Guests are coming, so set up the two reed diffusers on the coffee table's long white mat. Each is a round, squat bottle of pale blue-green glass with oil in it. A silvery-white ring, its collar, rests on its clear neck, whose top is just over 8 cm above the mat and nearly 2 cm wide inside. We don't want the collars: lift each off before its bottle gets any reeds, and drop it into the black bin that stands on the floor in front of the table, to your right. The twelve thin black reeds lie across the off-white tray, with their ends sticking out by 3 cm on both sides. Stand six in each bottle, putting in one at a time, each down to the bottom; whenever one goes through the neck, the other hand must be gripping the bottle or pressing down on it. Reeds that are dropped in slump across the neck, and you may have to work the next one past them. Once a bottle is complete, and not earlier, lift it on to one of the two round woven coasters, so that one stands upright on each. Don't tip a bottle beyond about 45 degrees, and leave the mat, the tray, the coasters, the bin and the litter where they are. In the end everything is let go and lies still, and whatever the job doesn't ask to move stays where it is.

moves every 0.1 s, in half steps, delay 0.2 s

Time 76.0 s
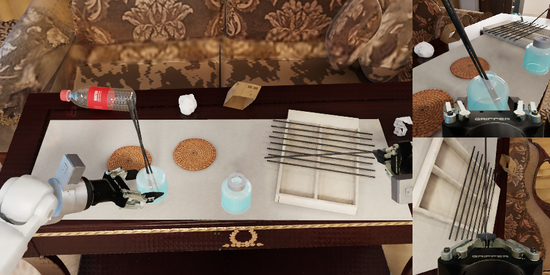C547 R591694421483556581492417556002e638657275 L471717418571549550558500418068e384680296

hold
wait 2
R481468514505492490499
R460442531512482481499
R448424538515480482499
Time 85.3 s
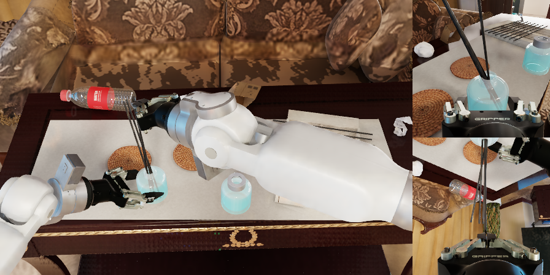C547 R463658422442542570423499437002e587625326 L471717418571549550558500418068e384680296

R503532498
R503526498
R503520501
R504516502
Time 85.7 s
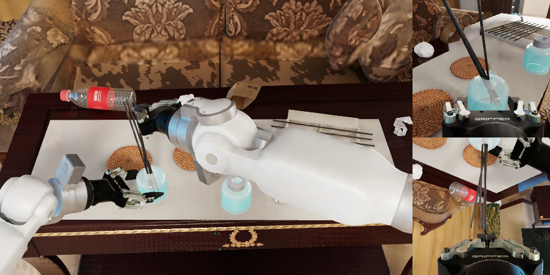C547 R463661422442542570423499437002e587626326 L471717418571549550558500418068e384680296

R504516502
R503516501
R503516501
R503510501
R501506502
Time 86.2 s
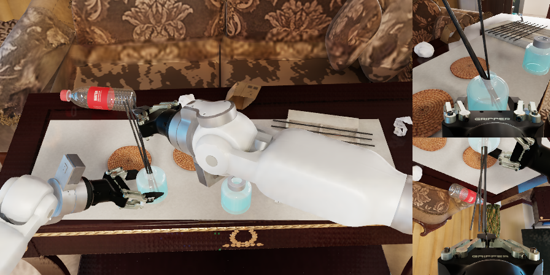C547 R463662422442542570423499437002e587626326 L471717418571549550558500418068e384680296

hold
hold
hold
hold
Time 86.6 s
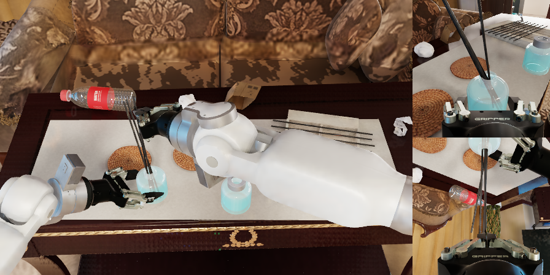C547 R463663422442542570422499437002e587627327 L471717418571549550558500418068e384680296

R500500500503500501515
R500500500503500501515
R501504497500500500511
hold
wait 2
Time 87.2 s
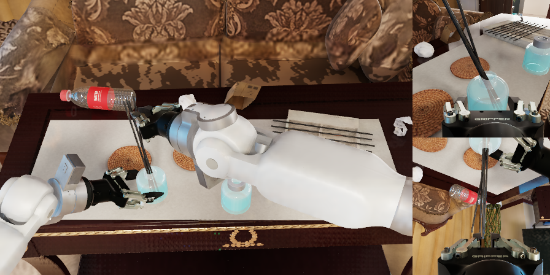C547 R463663422443542571422499437016e587627327 L471717418571549550558500418068e384680296

hold
R517484482498502501500
R535470465
R551468469496508509500
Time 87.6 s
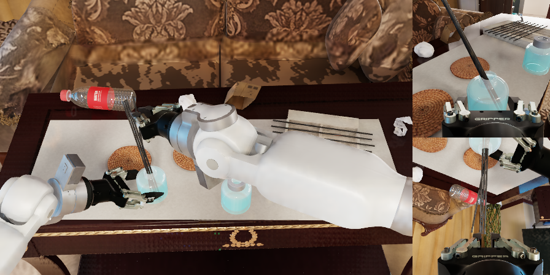C547 R464664421443542570422498437016e589627326 L471717418571549550558500418068e384680296

R558474476494514518500
R563496485491516520500
R563516488489518521500
R565524491487520522500
